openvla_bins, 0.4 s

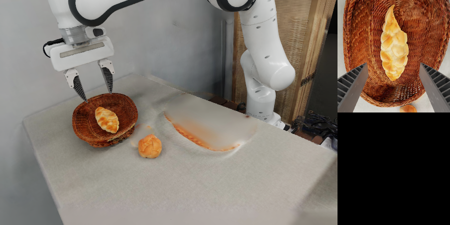R -262 -66 784, 13 83 54, 83 -39 40, 86. Camera 473, -13 -83 -54

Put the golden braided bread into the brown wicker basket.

done
